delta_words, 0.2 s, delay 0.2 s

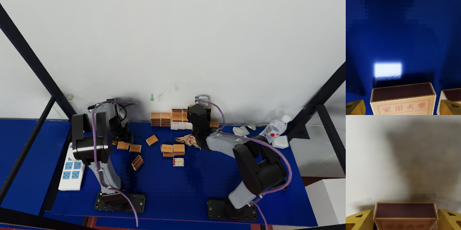R 143 736 541, 11 37 92, 99 -4 -11, 49. L -225 858 415, 10 99 -12, 99 -11 -8, 59. Camera 881, 2 83 56, 100 -3 0

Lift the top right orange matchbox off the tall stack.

R right 1 up 7 near 1 tipaway 1 close 4 L right 1 up 10 tipright 1
